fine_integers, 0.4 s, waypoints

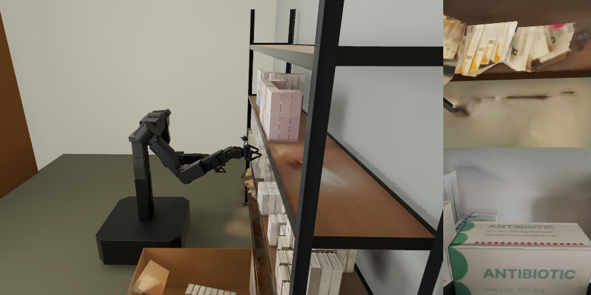R 815 -281 218, 100 3 -2, 3 -100 0, 76. L 599 277 -138, 83 11 -55, 4 -99 -13, 99. Base. Camera 623 -1937 854, -2 94 -34, 100 2 0
81538,-28140,21781,-22297,-325,-21899,7583,59947,27684,-13796,-26488,422,-14147,9934,0,0,0

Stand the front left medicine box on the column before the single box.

81702,-23359,22714,-22260,-102,-22029,7092,59947,27684,-13796,-26488,422,-14147,9934,0,1,7
